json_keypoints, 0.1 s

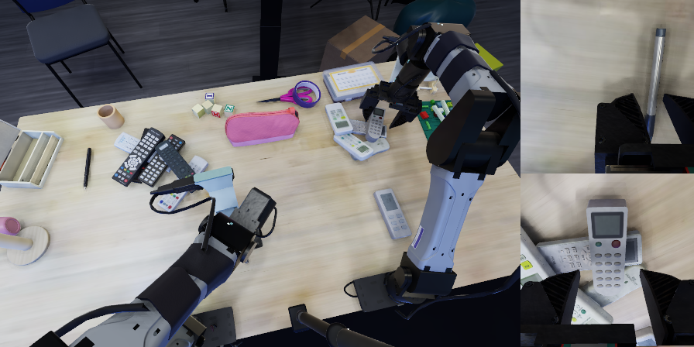R 444 -367 60, -2 1 -100, -52 -86 0, 71. L 191 111 20, 22 4 -97, 10 -99 -1, 39. Camera 71 74 661, 40 -8 -91, -19 -98 0
{"right": {"points": [446.7, -368.6, 179.9, 467.9, -327.7, 60.1, 420.7, -405.9, 59.9]}, "left": {"points": [163.7, 106.8, 136.4, 193.7, 82.2, 19.1, 187.6, 140.4, 20.0]}}

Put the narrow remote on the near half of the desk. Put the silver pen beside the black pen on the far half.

{"right": {"points": [456.2, -369.8, 155.7, 475.9, -328.5, 35.7, 428.6, -407.0, 35.9]}, "left": {"points": [167.6, 102.1, 132.4, 197.4, 77.1, 15.3, 191.6, 134.1, 15.7]}}
